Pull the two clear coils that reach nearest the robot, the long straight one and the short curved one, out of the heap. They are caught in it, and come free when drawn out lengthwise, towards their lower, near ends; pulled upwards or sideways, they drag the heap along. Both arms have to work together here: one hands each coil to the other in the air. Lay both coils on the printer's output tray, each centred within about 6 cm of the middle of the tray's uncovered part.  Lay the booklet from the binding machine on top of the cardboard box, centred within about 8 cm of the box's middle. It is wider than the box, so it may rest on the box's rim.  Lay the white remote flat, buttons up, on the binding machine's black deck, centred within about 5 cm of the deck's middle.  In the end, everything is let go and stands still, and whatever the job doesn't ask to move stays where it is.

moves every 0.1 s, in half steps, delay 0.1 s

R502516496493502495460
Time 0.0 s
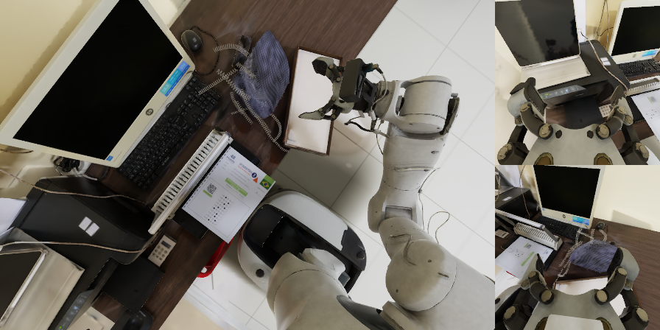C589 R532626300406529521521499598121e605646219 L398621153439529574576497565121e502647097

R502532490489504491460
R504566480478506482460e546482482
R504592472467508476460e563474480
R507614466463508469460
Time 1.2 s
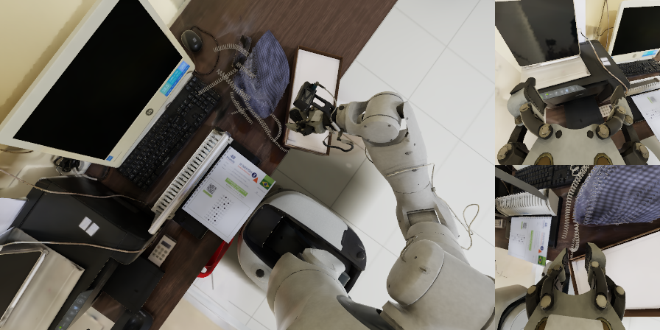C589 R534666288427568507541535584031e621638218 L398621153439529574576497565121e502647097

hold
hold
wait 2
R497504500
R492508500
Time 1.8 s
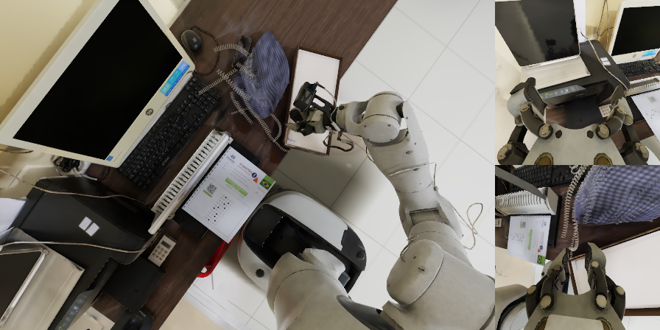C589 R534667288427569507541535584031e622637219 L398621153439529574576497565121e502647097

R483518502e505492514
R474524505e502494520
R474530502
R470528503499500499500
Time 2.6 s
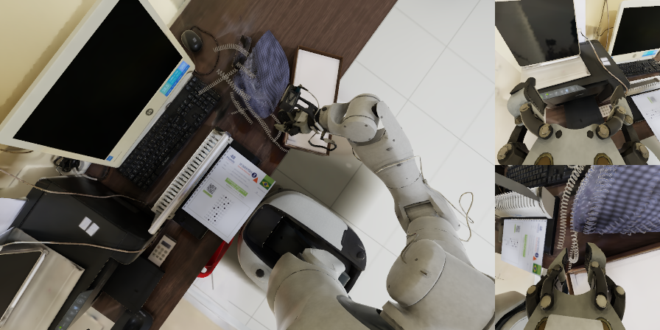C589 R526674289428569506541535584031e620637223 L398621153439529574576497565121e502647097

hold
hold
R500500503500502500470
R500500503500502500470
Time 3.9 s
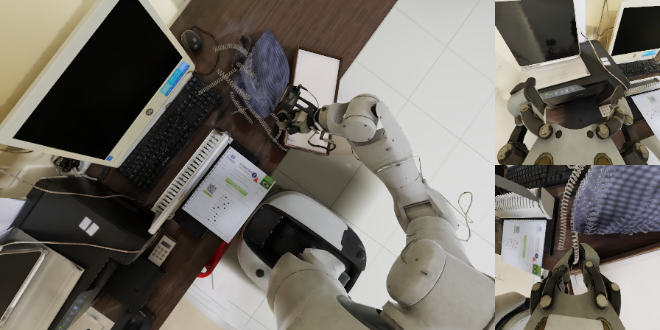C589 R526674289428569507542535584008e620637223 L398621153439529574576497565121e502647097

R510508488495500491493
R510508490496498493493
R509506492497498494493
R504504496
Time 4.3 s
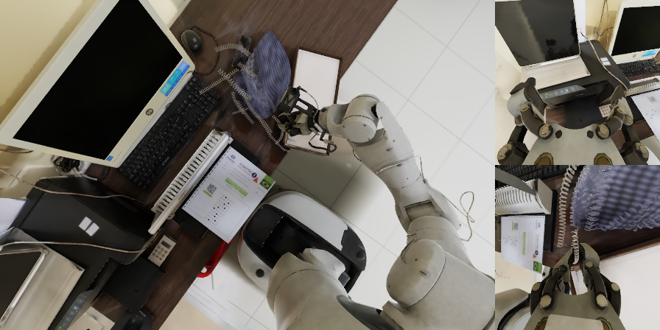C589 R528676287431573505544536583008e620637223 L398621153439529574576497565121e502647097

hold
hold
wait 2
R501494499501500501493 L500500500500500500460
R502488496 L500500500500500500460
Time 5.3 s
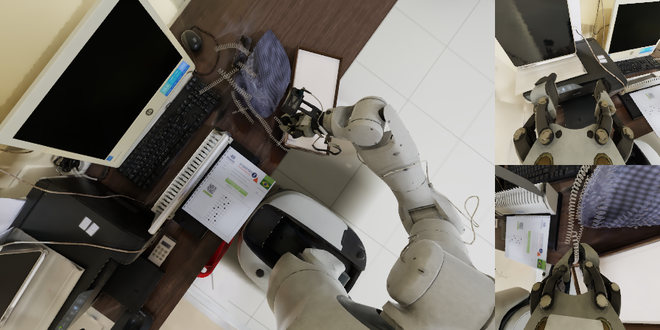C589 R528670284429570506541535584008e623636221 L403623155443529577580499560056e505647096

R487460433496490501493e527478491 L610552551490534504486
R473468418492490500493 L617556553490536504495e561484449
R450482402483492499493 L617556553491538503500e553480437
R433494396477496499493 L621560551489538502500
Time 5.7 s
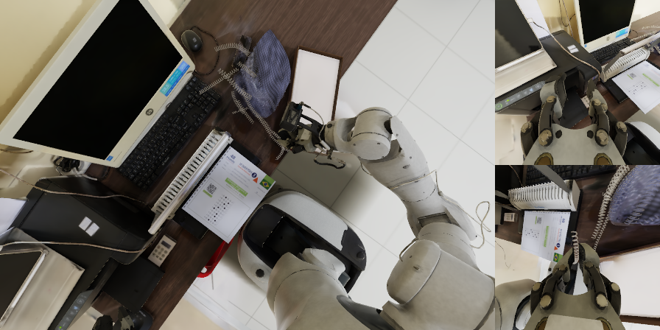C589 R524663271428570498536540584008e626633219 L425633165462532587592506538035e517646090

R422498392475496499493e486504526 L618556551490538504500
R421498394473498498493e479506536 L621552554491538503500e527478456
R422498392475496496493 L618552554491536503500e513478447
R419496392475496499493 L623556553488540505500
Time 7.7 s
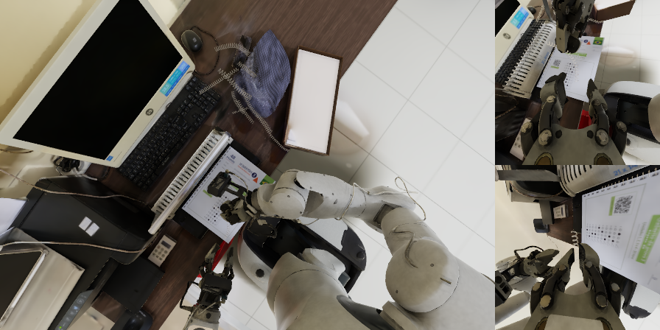C589 R484663215432563463538574555008e601647224 L488661193522547585593516467035e515640073

L505510523e462502497
L506514533e448502499
L511520533
L510516537499502501500
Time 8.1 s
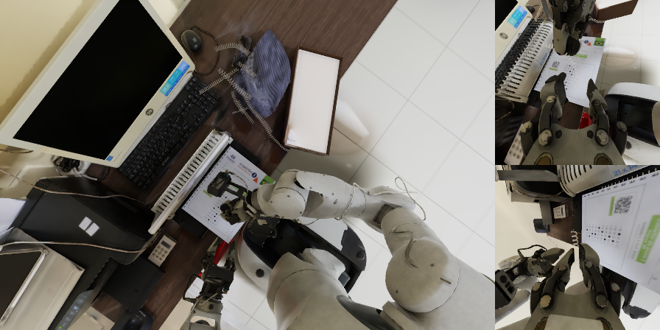C589 R484663215432563463538574555008e601647224 L489664198522547585593515467035e510640073

L506510530e461504511
L503504521e452498498
L501504507
hold
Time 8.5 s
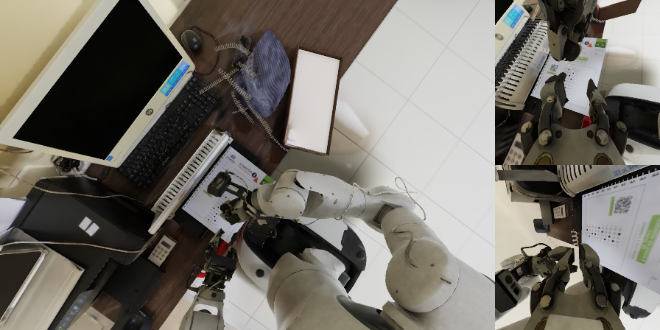C589 R484663215432563463538574555008e601647224 L490667203522548585593516467035e505641075

hold
hold
L499500501500500500465
L500500500500500500465
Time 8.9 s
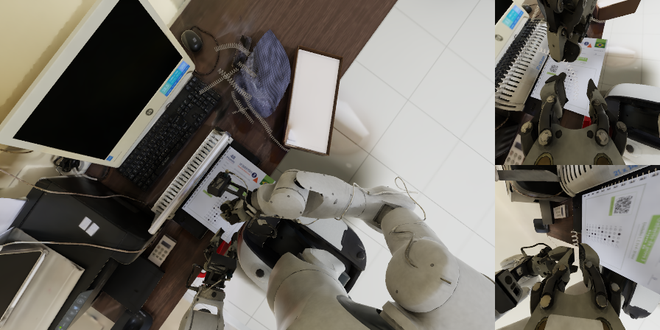C589 R484663215432563463538574555008e601647224 L490667203522548585593516467028e504641075

L500500500500500500478
L503500500500500500491
L503500500500500500491
L503500500500500500491
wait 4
R499500501500500500522
R499500501500500500522
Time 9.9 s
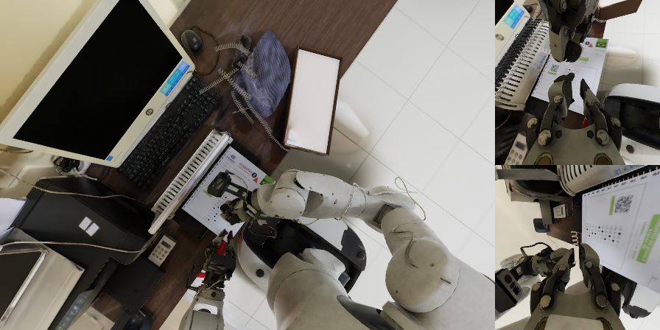C589 R484663215432563463538574555010e601647224 L490667203522548585593516467009e504641075

R500500500500500500517
L493496501
L493496501
L494498500
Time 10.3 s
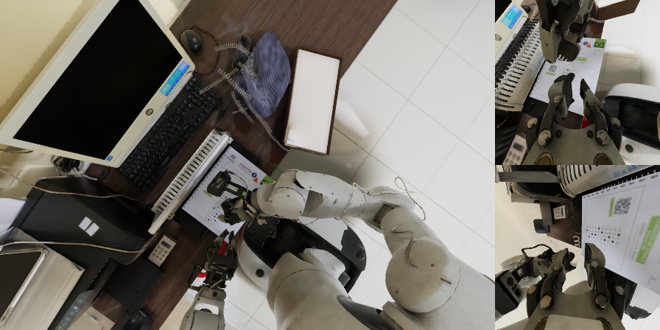C589 R484663215432563463538574555029e601647224 L491667203522548585593515467009e504641075

hold
R506496500
R508492503
R525486518504502499500 L488500490499498499492
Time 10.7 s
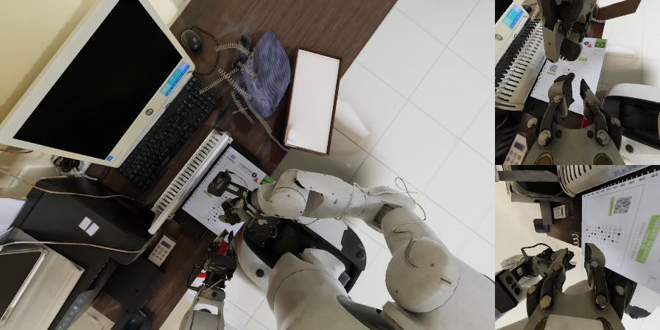C589 R484663215432563463538574555029e602647224 L490667203522548585593516467009e503640075

R538482530507504496500 L475500476496496498492e470482473
R556492560519506488500 L451502444492490500492e462466448
R568506582529508481500 L432504421489488500492
R575520602535508476500 L416504406486484497492
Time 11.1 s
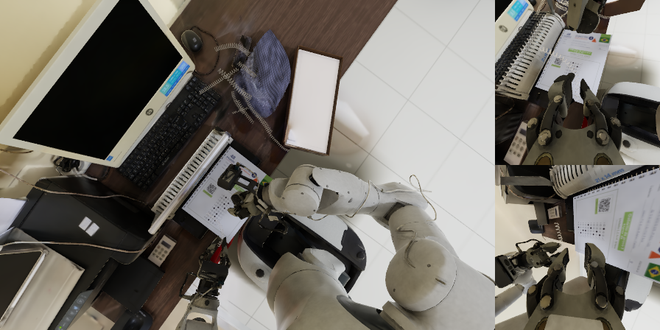C589 R493661224434570471544567560029e607643229 L483666196519550585595513471009e499636069

R581528608535506470500e549434577 L409504399485484498492
R581530613537510466500e544424582 L406504396485484498492
R582528615538512465500 L406506396485482498492
R581528613544516462500 L406506396485482498492e480428443
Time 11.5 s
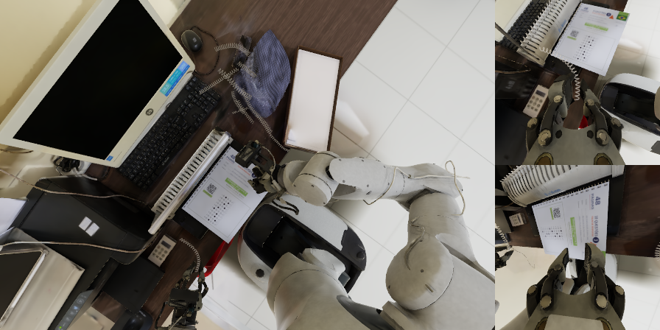C589 R509666245450586495561539569029e616631242 L465665176510557581598508482009e496625056

R581528613548520458500 L409506396486482497492e479426448
R564528599553520475500 L408506395483482497492
R547528595558518492500 L408508395483482497492
R527538565538506503500 L406514410485484498492
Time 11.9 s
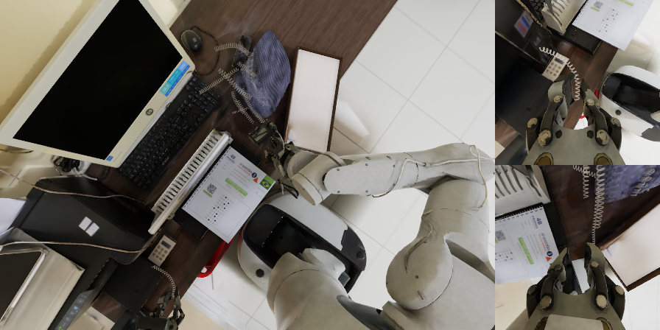C589 R522671270470588536576500565029e620620251 L447665156502564576600504494009e493613047

R505544547521498511500 L405522424487484498492
R501534537508502509500e511550430 L407534453490486498492e446472504
R503526521e496548446 L408544474492488497492e430478516
R500512508 L426550484492494497492
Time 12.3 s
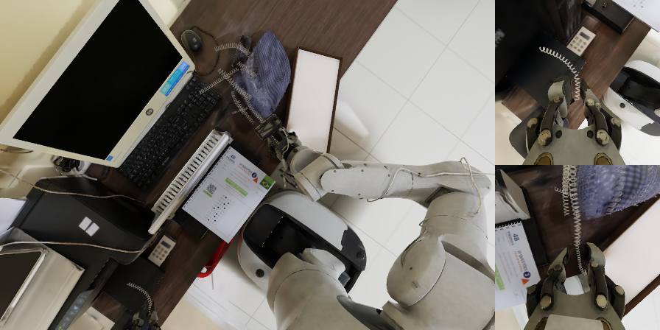C589 R524677279466581549576493564029e624625241 L428671144495570571600502504009e487608046

R498504504 L437546493493494498492
Re494520479 L462536500
Re493524471 L480530502
L494524500e486494505
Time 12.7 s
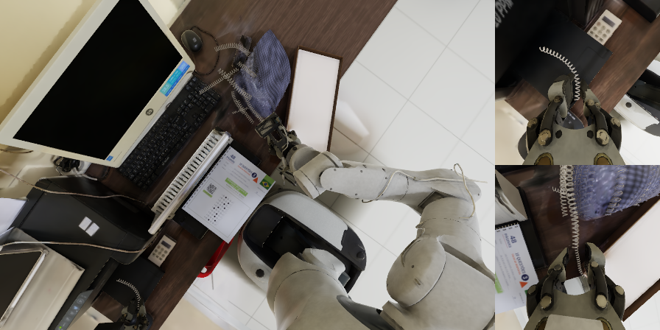C589 R524678280466581548577494564029e623629237 L417679143494573568600502507009e479610051

L497516500e483484499
L499510496
Re495514483 L500504497
Re495514483 L500502497
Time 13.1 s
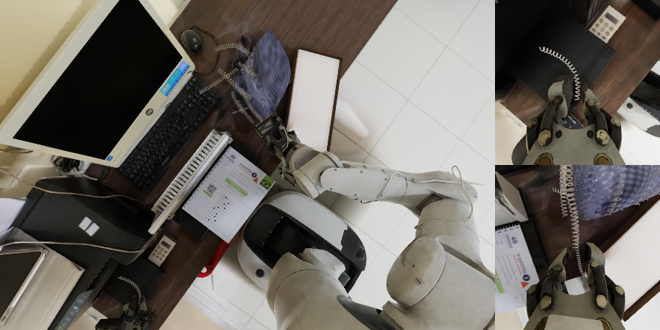C589 R523678280466581548577494564029e622630235 L417681143494573569600501507009e477609051

L500502497
L500502497
hold
hold
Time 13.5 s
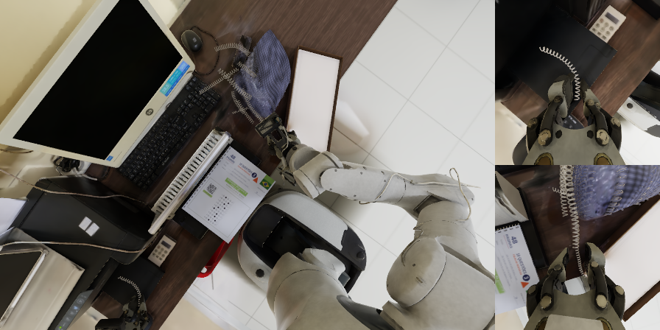C589 R523678280466581548577494563029e622631234 L416681143494573568600502507009e477609051

hold
hold
hold
hold
R497504503 L501500499500500500518
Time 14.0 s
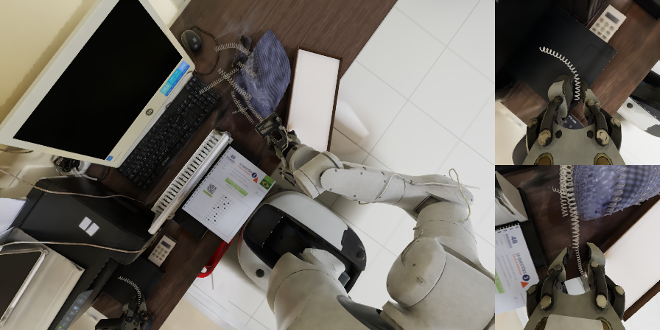C589 R523678280466581548577494564029e622632233 L416681143494573568600501507009e477609051

R495510507 L501498499500500500518
R490522512 L502482493500500500514
R487532518e477526484 L502468490e489456483
R485538519e474528481 L516450494e492436474
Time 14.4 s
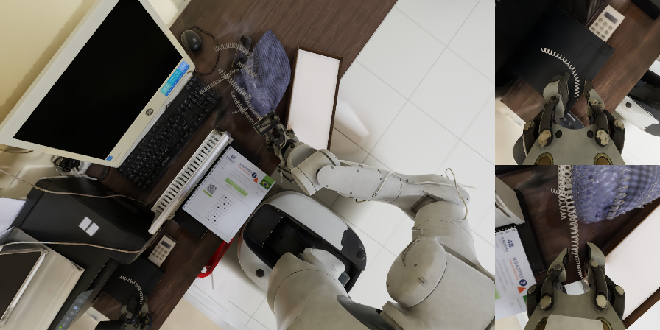C589 R522681282466581549577494564029e620633233 L417679142494573568600501508024e477606050

R485538519 L535444497
R488526514 L556448508
R491518508 L569456513
R494508503 L558468512
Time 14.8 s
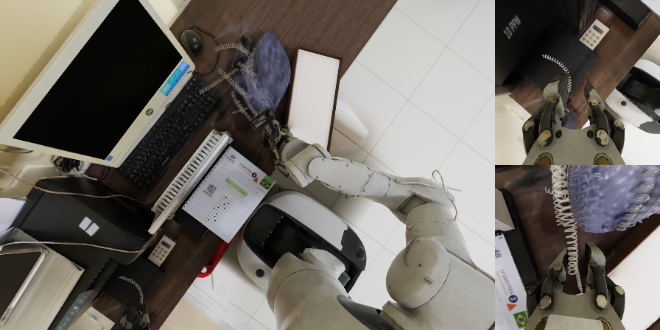C589 R520687286466581549577494563029e616637231 L424669142493573568600502508024e478596045

R497504500 L539476510
L517488506
L507494505
L501496501
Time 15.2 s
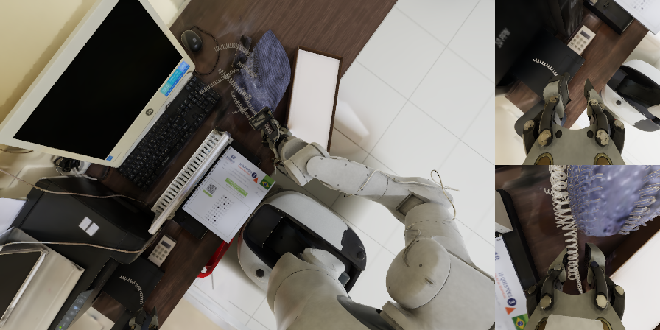C589 R520688286466581549577494563029e616637231 L431665143494573568600501507024e483596043

L500496503
L500496503
L501496504
L500498503
hold
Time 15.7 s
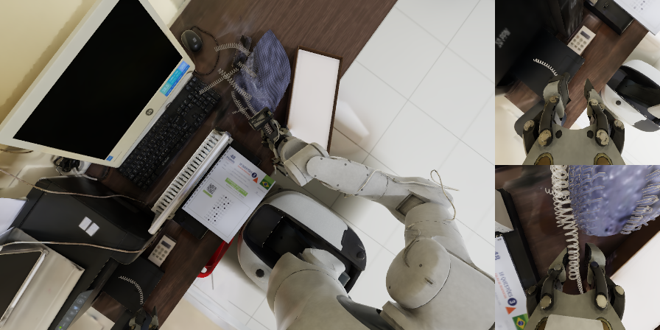C589 R519688286466581548577494563029e616637231 L431665143494573568600501507024e483596043

hold
hold
hold
R500500500501500499472
R500500500501500499472
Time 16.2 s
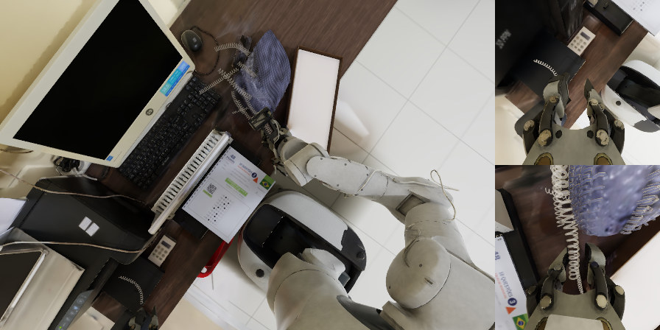C589 R519688286466581548577494564023e616637231 L431665144494573568600501507024e483596043

R501500501500500500484
R501500501500500500492
R501498501500500500492
R501500501500500500492
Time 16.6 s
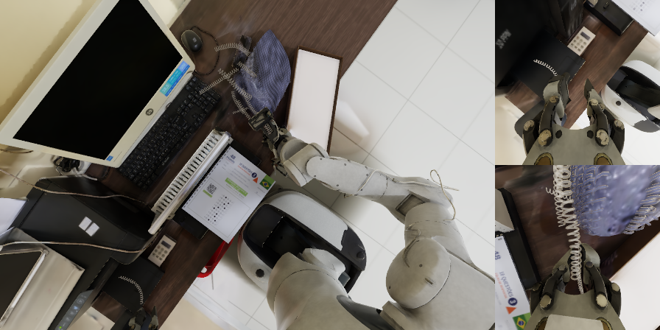C589 R519688286466581548577494564009e616637231 L431665144494573568600501507024e483596043

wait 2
R501500499
R503500497
R506502492
R510504488
R510504488
R507504490
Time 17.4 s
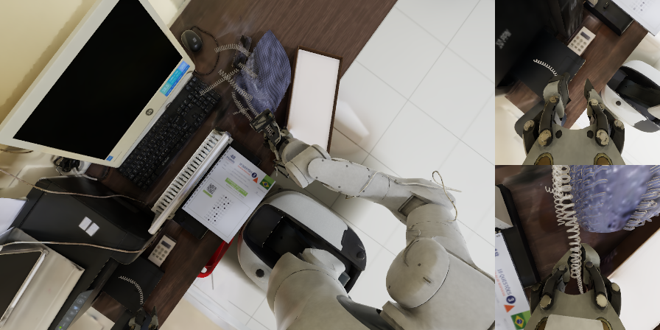C589 R521689285466581548577494564009e617637230 L431665144494573568600501507024e483596043

R503502494
R502502496
hold
hold
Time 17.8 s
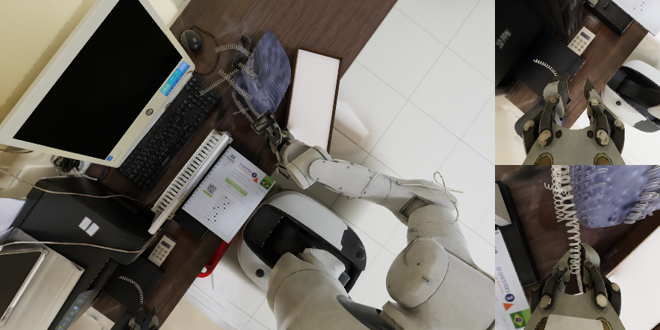C589 R521689284466581549577494564009e618637229 L431665144494573568600501507024e483596043

R500500494500506503492 L500500500500500500510
R502500490497510506492 L500500500500500500510
R501496477495512510492 L500500500500500500506
R503492470492516512492 L501500499
R502482458496508504492 L518498513501498499500
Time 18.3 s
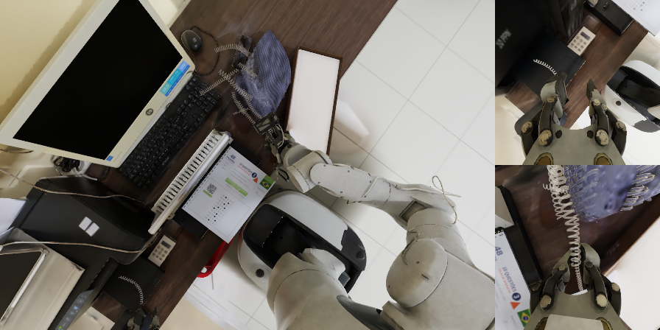C589 R522688282466580550582499557009e618638226 L431665144494573568600501507033e483596043

R499476449499500493492e492512477 L531498528504496496500
R481470436494494497492e484518471 L569498556512494489500
R465466426490494507492 L590496577515490486500
R439460417480500529492 L610494592518488484500
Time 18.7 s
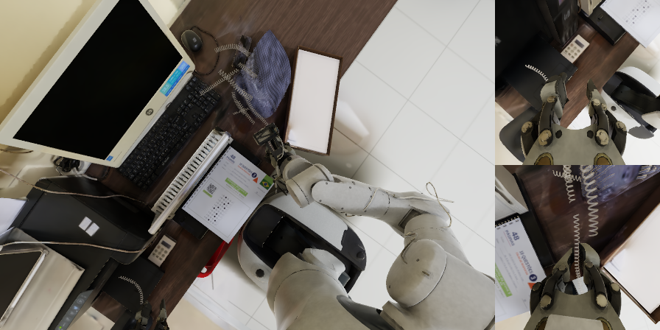C589 R521684271468582547582500557009e617640219 L438665151493570571599497513033e485599043

R421460406470508547492e470530391 L612492595519488485500e531564515
R416462401462510559492e469524352 L615492595519490485500e542580524
R411462398456510568492 L614490599520488484500
R417466402458516561492 L614488599522490482500
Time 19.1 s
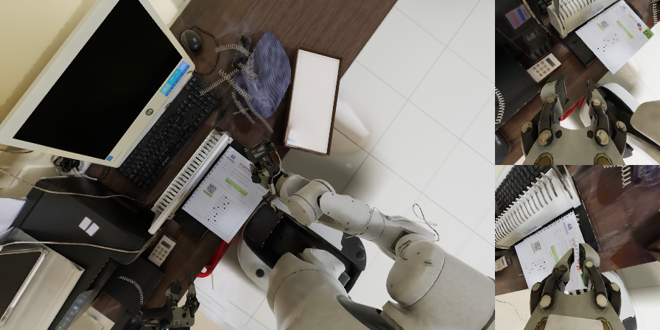C589 R504675252441574531576540551009e612644200 L459665169491562578597486522033e491610047

R419466403461520552492 L616488599526492481500
R418466399461516552492 L610490595520488484500
R422470404461514552492 L604492589513486485500
R446482430472510537492 L581488570512492486500
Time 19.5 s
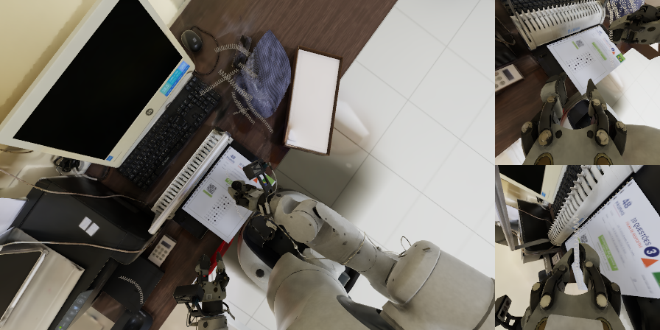C589 R487667233417551522556578527009e606641177 L480664188489552585592473528033e502626055

R465490453481506523492 L555490547510496490500e550534536
R484496480491504511492e504498499 L522498521504496496500e530516518
R495500491e508504512 L511498506
hold
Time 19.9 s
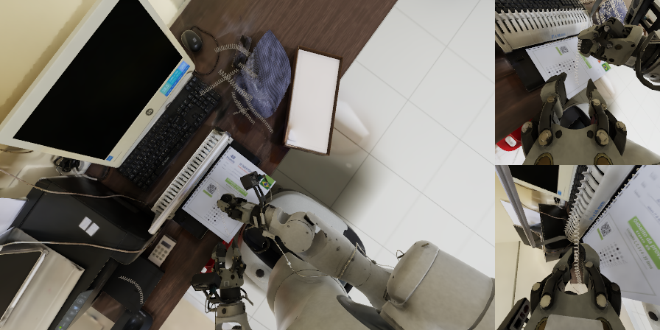C589 R481665225411541521544588515009e603637169 L490662196489548587590467529033e510633062

hold
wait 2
L500502506
L500506511
L495514524
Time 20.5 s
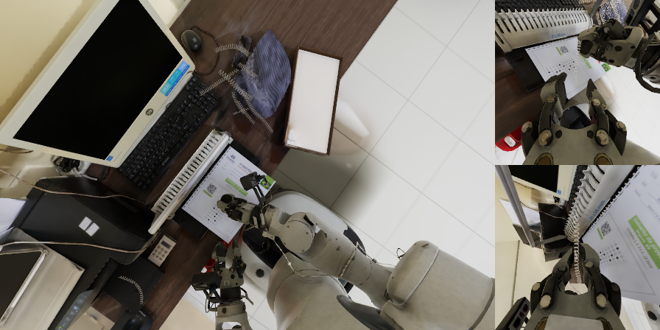C589 R481665225411541521544588515009e604637170 L490663196489548587589466530033e510634063

L492518532500502500500
L493518537
L493520537501502501500
L496516528
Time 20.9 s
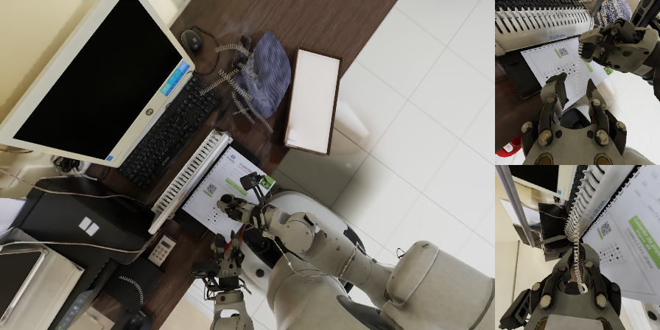C589 R481665225411541521544588515009e604637170 L488666202490548587590466529033e509637069

L495510518
L498502510
L498500504
hold
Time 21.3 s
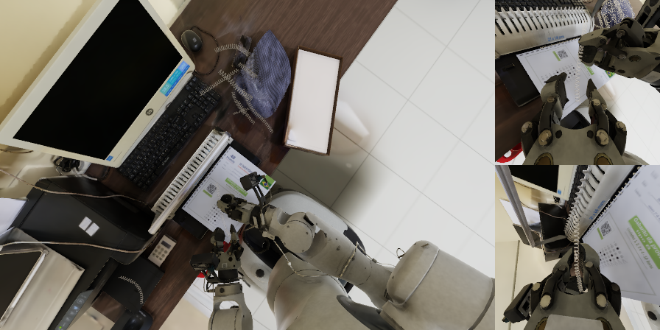C589 R481665225411541521544588515009e604637170 L488668206490547588590466529033e509639072

hold
L500500500500502500466
L500500500500502500466
L497500500500500500479
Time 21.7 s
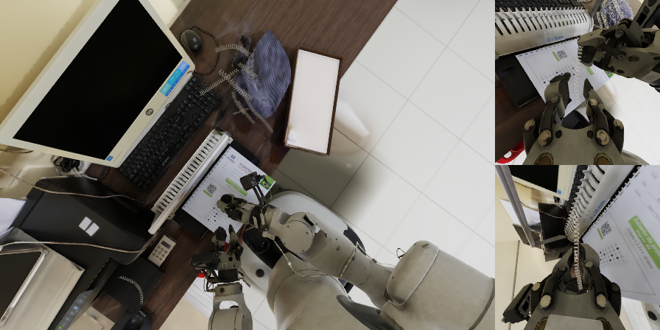C589 R481665225411541521544588515009e604637170 L488668206490547588590466528015e509639072

L500500500500500500491
L500500500500500500491
L500500500500500500491
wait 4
R500500500500500500518
R500500500500500500518
R500500500500500500514
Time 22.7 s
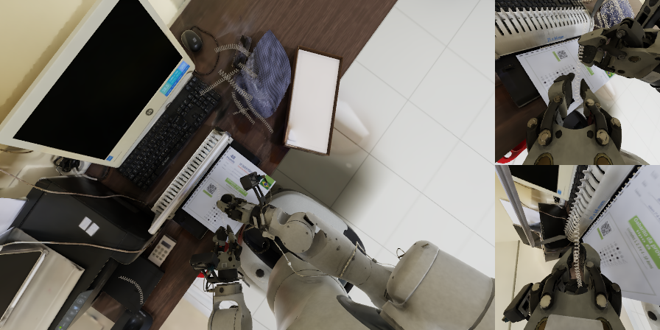C589 R481665225411541521544588515017e604637170 L488668206490547588590466528009e509639072

hold
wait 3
R504498499
R510496499
R534492493498500504500 L492500488499500501492
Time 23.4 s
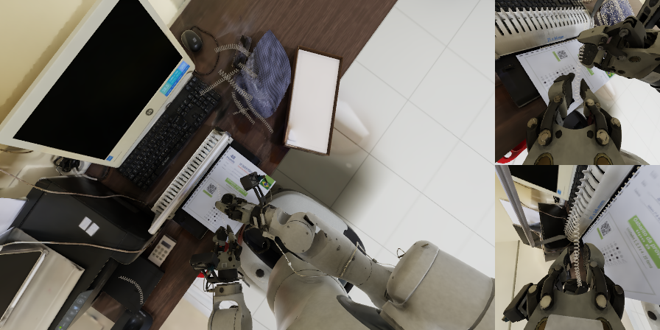C589 R481665224411541521544588515026e606636170 L488668206490547588590466528009e509639072

R554490488498502507500e564462495 L483500475497500503492
R584514482497510517500e586430483 L457498445494498505492
R603532473493514528500 L438496421491496508492
R624566467488518531500 L424496404490494512492
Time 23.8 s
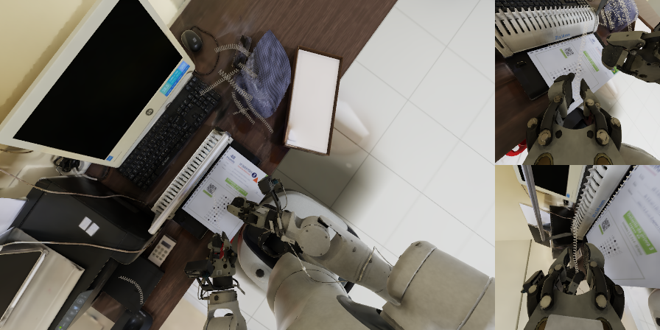C589 R492662222407528524532594512026e616628168 L482668198489549586591469529009e506635066

R629572465487520533500 L422494398490494512492
R617580468488518531500 L419496392488496511492
R601580474490516528500 L418496391488496511492e495420433
R560580488494510517500 L418498391488494514492e506420442
